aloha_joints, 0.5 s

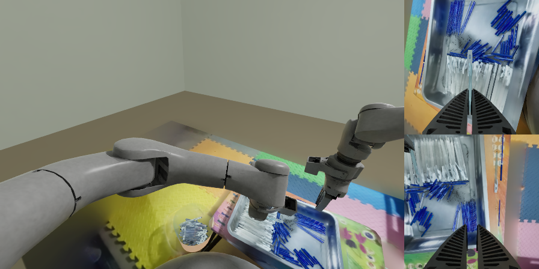R joints 79 -66 -153 -103 51 -50 38, 450 -438 121, 5 -3 -100, 82 -57 6, 21. L joints -22 -3 96 -97 -16 79 -33, 436 -199 83, 34 -18 -92, -87 30 -38, 6. Base. Camera 35 25 677, 87 0 -50, 0 -100 1
[-0.378, -0.050, 1.683, -1.696, -0.276, 1.380, -0.572, 0.05, 1.373, -1.152, -2.676, -1.794, 0.889, -0.866, 0.657, 0.17, 0.000, 0.000, 0.000]

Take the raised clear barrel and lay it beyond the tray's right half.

[-0.391, 0.000, 1.802, -1.892, -0.636, 1.382, 0.134, 0.02, 1.371, -1.151, -2.669, -1.802, 0.894, -0.876, 0.651, 0.18, 0.000, 0.000, 0.000]
